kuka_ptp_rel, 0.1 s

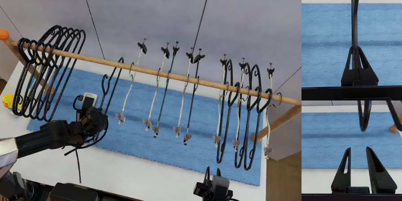R joints -10 48 -28 3 10 -4, 214 -337 184, 92 1 -38, 1 -100 0, 28. L joints -49 104 -84 31 35 -37, 335 95 166, 76 1 -65, 0 -100 0, 4. Camera 51 -167 982, 41 10 -91, 24 -97 0

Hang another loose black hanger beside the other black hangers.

R: PTP_REL {A1 -2.75, A2 0.70, A3 -0.57, A4 0.14, A5 3.77, A6 -1.68}
R: GRIP(22.2)
L: GRIP(0.0)
